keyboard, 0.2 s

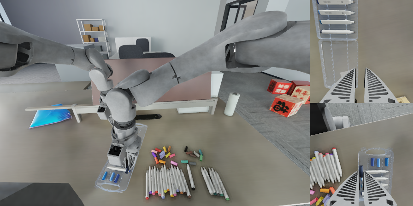R -120 491 324, -8 100 3, -98 -8 17, 10. L -224 487 569, 3 99 12, -99 1 16, 25. Base. Camera 568, -1 50 87, 100 1 0

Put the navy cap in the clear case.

R> a15 f27 s6 x4 L> d8 f18 w3
